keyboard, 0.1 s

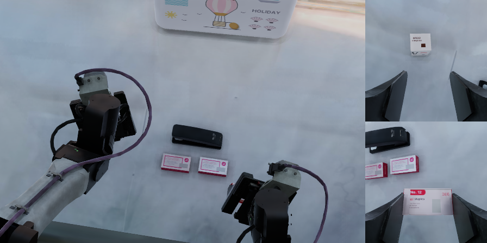R 137 953 261, -2 56 83, 93 32 -19, 67. L -163 936 433, -5 58 81, 98 -13 15, 64. Camera 1033, 0 91 41, 100 0 0

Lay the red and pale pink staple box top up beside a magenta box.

R> d1 f11 w10 i1 l3 x2 L> a1
